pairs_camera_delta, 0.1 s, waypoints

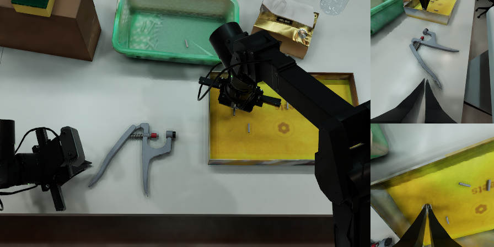R 108 -40 921, 1 31 95, 95 30 -11, 3. L -199 84 847, 71 1 70, 33 87 -36, 0. Camera 850, 2 -39 -92

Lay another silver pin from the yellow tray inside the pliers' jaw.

R: position x=-5 y=-11 z=-30 rotation rx=+0.0 ry=-0.2 rz=+0.0 grip=-3 | L: position x=+0 y=+0 z=+0 rotation rx=+0.3 ry=+0.1 rz=+0.0
